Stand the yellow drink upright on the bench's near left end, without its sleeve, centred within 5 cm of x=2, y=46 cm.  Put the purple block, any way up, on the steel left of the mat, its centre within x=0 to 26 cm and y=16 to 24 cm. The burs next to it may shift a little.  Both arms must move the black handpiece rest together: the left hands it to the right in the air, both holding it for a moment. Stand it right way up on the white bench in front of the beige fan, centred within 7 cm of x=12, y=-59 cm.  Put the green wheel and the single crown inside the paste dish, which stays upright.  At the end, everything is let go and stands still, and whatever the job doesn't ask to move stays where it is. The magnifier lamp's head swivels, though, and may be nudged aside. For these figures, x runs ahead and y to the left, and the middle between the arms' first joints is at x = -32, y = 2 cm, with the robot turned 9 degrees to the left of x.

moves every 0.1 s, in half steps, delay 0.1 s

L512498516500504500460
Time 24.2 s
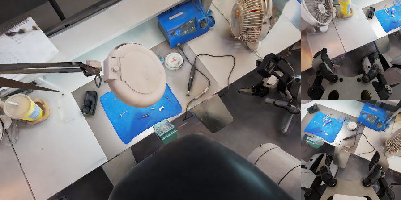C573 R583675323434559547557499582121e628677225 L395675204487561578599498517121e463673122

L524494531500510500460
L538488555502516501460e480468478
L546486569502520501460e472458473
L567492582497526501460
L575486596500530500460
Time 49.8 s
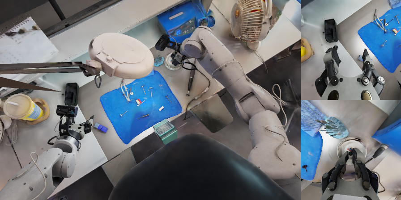C573 R526731367471594517552501585011e592677294 L428716295506564576600500491071e404615199

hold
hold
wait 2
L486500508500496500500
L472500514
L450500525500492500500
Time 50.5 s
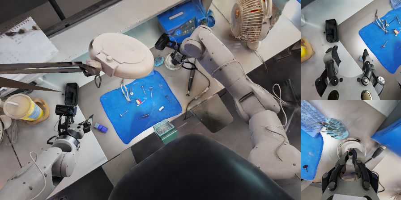C573 R526730367471594517552501585011e592677294 L425715297506564577600500493071e404615199

L435502531500488500500
L433502534500486500500
L437502531499488502500
L452502524499492502500
L465502517500494500500
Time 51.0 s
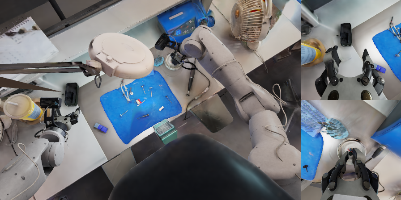C573 R526730367471594517552501585011e592677294 L410715304497564577600501503071e405617201

L484502507
L495502502e504494509
Le504494509
hold
hold
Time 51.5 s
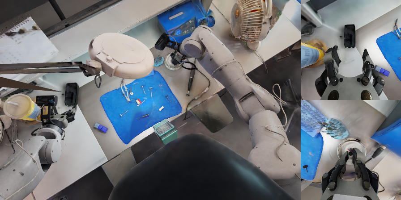C573 R526730367471594517552501585011e592677294 L408716305497564576600500504071e406617204

hold
R502500501501500498515 L496516511
R502498501501500498515 L496532523
R505484496500500500512 L500546530
R511468492e530478507 L500550534500502500500
R513458477503498504500e552472501 L500544532e525528550
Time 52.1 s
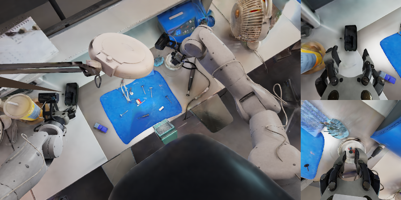C573 R526727366470594517552502585025e595676293 L407723311497564577600500503071e408622210

R517456466507496504500 L501540528e526522548
R508470436509490509500 L500534525
R498484412508486514500 L498532520
R498492401508486514500e589474458 L500520512
R497492398508486514500e588464457 L503508504e514496519
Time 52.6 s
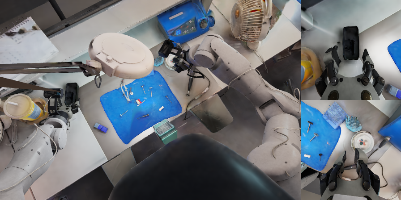C573 R525718349457588521545501589025e611671288 L407730317497564577600501503071e413628218

R504496411506486510500 Le514488519
R503500424504488509500
R504500447503492506500
R503500461503494504500
R503500481 Le509492512
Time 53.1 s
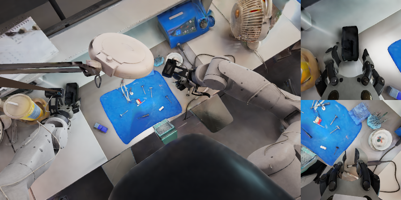C573 R524717333448583521537500593025e624665281 L407730317497564577600500503071e414627220

R504502493 Le509492512
hold
hold
hold
hold
hold
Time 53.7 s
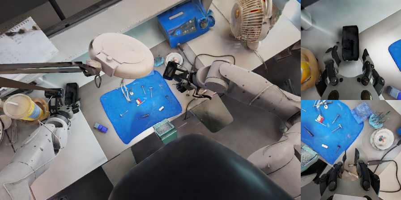C573 R524717332448583521536500593025e625664280 L407731317497564577600500503071e415626221

hold
hold
hold
R498500499500500500540 L500500500500502500460
R498500499500500500540 L500500500500502500460
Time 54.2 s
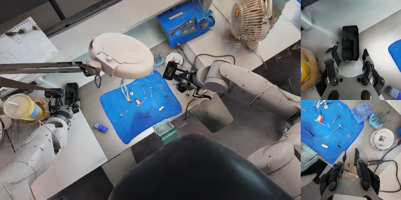C573 R525717332448583521537500593037e625664280 L407731317498564577600500503059e415626222

R500500500500500500535 L498500499500500500460
R500500500500500500516 L500500500500500500460
R500500500500500500506 L500500500500500500460
L498500499500500500460
hold
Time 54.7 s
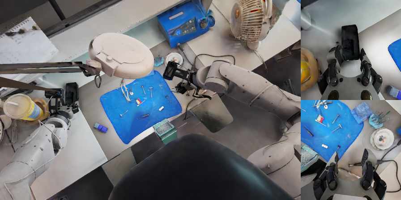C573 R524717332448583521537500593072e625664280 L407731317498564577600500503054e415624221

hold
L501482498
L500466496
R492498489499494502500 L507448488500506500490
R482494479500486504500 L514440478500512500490
R467486464502476508500 L539454467500530500490
R458482452503470511500 L560470458500544500490
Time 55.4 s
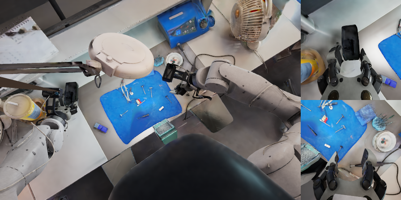C573 R521716328444581516527500596072e625664280 L412720313508564576600500490054e413616218

R446476436503460515500 L578486442500554500490
R439472425502454517500 L588490436502562501490
R433470419499450518500 L591494434500566500490
R428466419498448520500e457548508 L591494434499566502490
R433474431498456517500e450550509 L597492437499566502490
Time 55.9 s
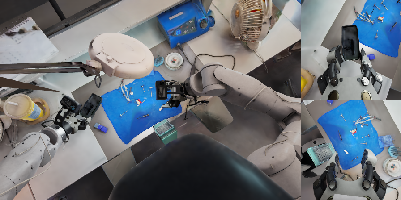C573 R506709308431572489484500599072e620669281 L436717297548564560578500437054e414611216

R437482440496464516500 L604492439500566500490
R445496451496474511500 L607496454500554500490e512502516
R451506461498482508500 L609496469500544500490e513504518
R456520469498488504500 L603496486499528497490
R455526473498490504500 L591500497499516497490
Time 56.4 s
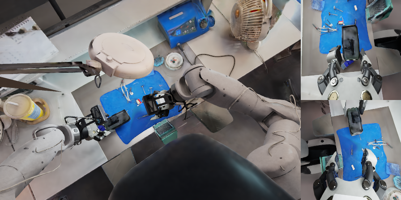C573 R492708296429565472463500593072e608679283 L462716286569565533543500410054e417609220

R458532477499494502500 L567502503501506498490
R459534480 L550502505
R468530484 L526502503
R475524488 L512500500
R487512495e493500505
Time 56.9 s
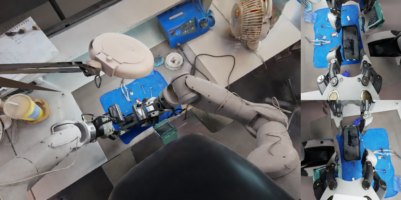C573 R483716292430565470460500592072e601684282 L472716287570564531540501408054e420609224

R495504497e501494507
R501502503
hold
hold
hold
R500502504500500500460
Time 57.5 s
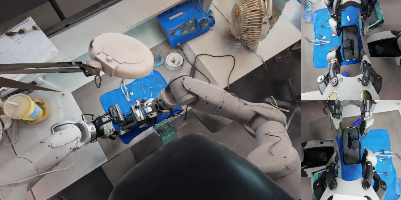C573 R483716291430564469460500592072e600684282 L472716287570564531540501408054e420610224

R500502504500500500460
R499500502500500500460
R500500500500500500460
R500500500500500500460
R500500500500500500460
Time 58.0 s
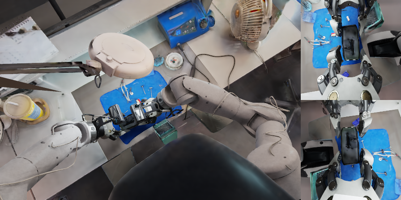C573 R483717292430564470460500592055e600684282 L473716287570564531540500408054e420610224

hold
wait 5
L497500501500500500540
L497498501500500500540
L498498499500500500540
L500498496498502499540
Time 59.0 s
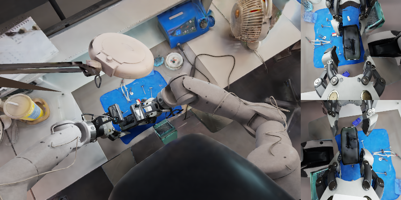C573 R483716292430564470460500592055e601683282 L472716287570564531540501409093e420609223

R515498510500504500490e521484507 L487488491498500499528
R531496519500508500490e538476505 L475478488500500500515
R554492534501516498490 L459470484500496500500
R567490539500524500490 L452466480500492500500
R583494544500530500490 L441470479502480496500
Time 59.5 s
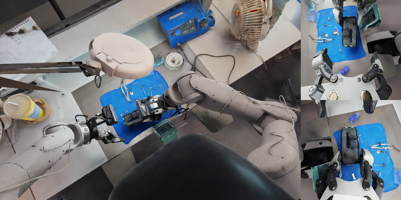C573 R491715298426564478471500596055e611676281 L465711285570564533543500410120e416606217

R591500541501532498490 L435476480504472493500
R610504545502540496490 L423486478506458489500e450502413
R622506544499546497490e605378459 L417488477509448489500e447510398
R635512540498548495490e592380441 L414490473509444487500
R639516538499552493490 L418488475509444487500
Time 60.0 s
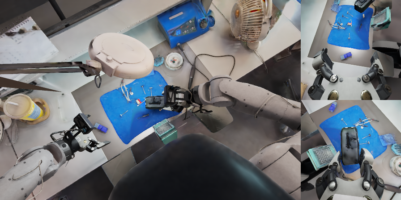C573 R519714312423563509511499599055e634660265 L443706280553554566578501437120e406606195

R646512542497560496490e553498346 L417490477511444488500
R657512550497568496490e537518324 L417492477512444491500e477530401
R648514547497566496490 L415494480514446492500e482538408
R617506540497560501490 L415494488516446493500
R600504539499556502490 L415502492516446495500
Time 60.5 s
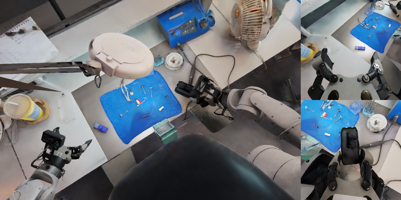C573 R549716323437565543557500582055e641659240 L421704276519542589598502479120e401612177

R591504539500556500490 L418504496516446495500
R583504536500556500490 L418508500516446495500
R576502535501554503490 L417510505517448498500
R570504534501554503490 L416516511517450502500
R567504532502554501490 L420520517516452504500
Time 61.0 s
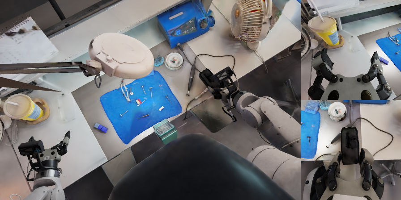C573 R573718333467565569590500543055e637664227 L397704277472526592596501529120e400623175

R558502532502552501490 L431520521514458503500
R555502533501552503490 L436520522513462505500
R553502536501552503490 L452516517509472505500e508524568
R557506538502554501490 L469514515504480505500
R554506539502552501490e459562537 L486506508503492504500
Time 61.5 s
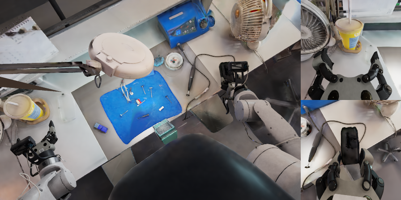C573 R590720341505565576600500493055e630675229 L381708282443515581581500558120e401632188

R550506541502550501490e451566544 L500504504
R548504545501552503490 L503504499e506482531
R546506546501550503490 L503504499e507478538
R542506548504546502490e379592538 L504498502
R538512546502548505490e363582546
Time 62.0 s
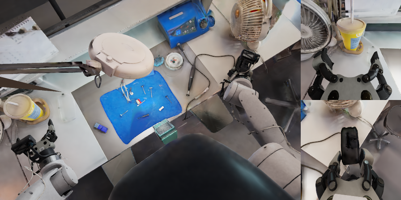C573 R605721351540563566587497451055e614690241 L381708283443513581582500558120e402630195

R533516548501548507490
R533514552503546506490 Le509482533
R526512544503538504490e386524565 Le509478537
R518514533500530504490e398512556 L503496504
R510520524500520504490 L496498500
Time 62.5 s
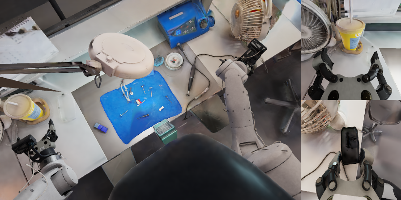C573 R613725361560564548564499423055e587701253 L381708282443514581582500558120e403629198

R506522517501514503490
R507524508502508501490e452500512
R502524505e446502502 Le509486525
R496518498 Le508488523
R496506498
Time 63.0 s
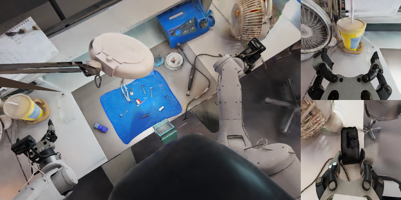C573 R614731363562564545559500419055e576701258 L381708282443514581581500558120e403628200

hold
hold
hold
hold
hold
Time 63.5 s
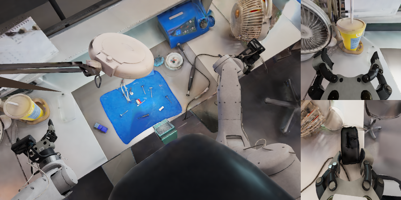C573 R614731363562564545559500419055e575701258 L381708282442514581581500558120e404627201

hold
hold
R500498500500500500516 L492500514502500501500
R500498500500500500516 L485500528504500502500
R492488493500500500513e459498500 L479504543505500503500
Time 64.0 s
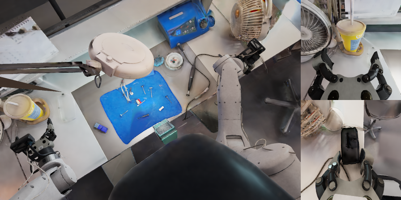C573 R615730364562564545558500419067e573701258 L379708285442512581581500558120e405628203

R485480490e445498497 L475508550505500503500
R472476480498502508500 L474510547
R472470476495502509500 L475510541e521512541
R480466471492500514500e451492502 L475508537e522508542
R482468467488498518500e440488510 L476508539
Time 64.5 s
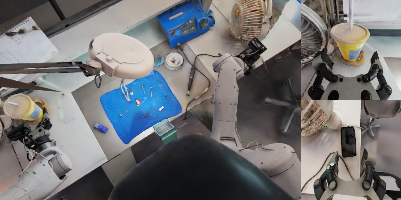C573 R611723358559568542559499419069e565701257 L372710296442510581581499558120e408632210

R488476468489502519500 L476506535
R490480476494502515500 L481508526
R496490486496502507500e470490509 L492506514e513508521
R497496496e472492505 L498504504e510502515
R493504501 L502504501
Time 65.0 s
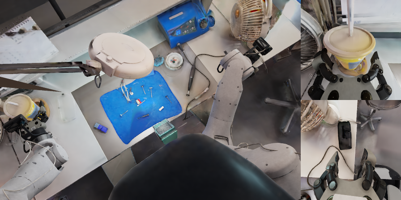C573 R609719353553576537558500419069e557699259 L368711302442510581581500558120e411633215

R498504499
hold
hold
hold
L501502498502500501460
L501500498502500501460
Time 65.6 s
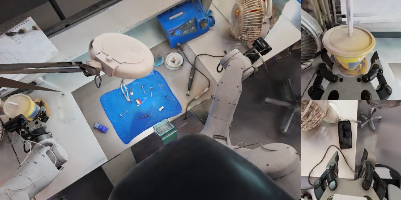C573 R609719353552577537558500419069e556698260 L368710302442509581581500558108e412633216

L500502500500500500460
L502502501500500500460
L500500500500500500460
L500500500500500500460
hold
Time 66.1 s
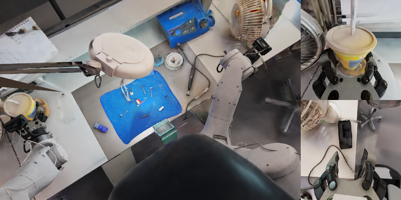C573 R609719353552577537558500419069e556698260 L368710302442509581581500558090e411632215

L500484500
L500466500
L500442500
L495424502
L502436485e495442488
L507454467e495452484
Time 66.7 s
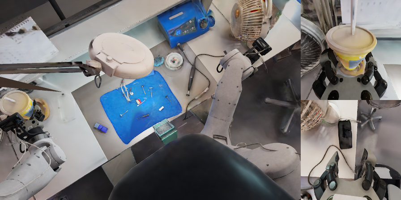C573 R609719353552577537558500419069e556698260 L370700301442510581581500558090e409624212

L516480438502502501490
L521492420
L525504402500502500490
L531506394499504502490
L529510397e471506425
